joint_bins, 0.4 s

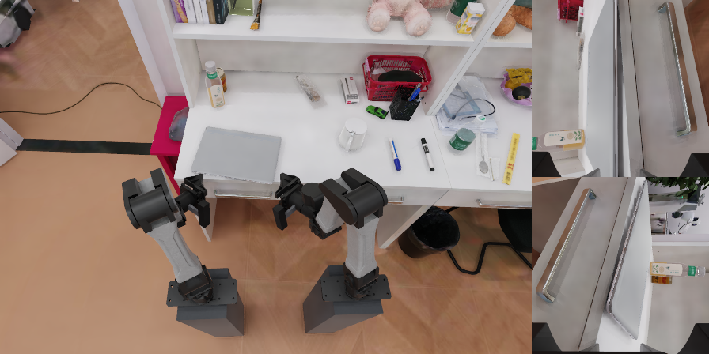R joints 27 113 21 72 -16 -92, 366 -37 32, 69 65 -33, 29 17 94, 43. L joints 25 113 27 44 59 118, 377 261 21, 71 -61 -35, -37 10 -92, 41. Camera -170 47 959, 51 -2 -86, -3 -100 0

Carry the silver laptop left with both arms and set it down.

129 128 128 130 130 127 145 128 128 129 126 128 129 146
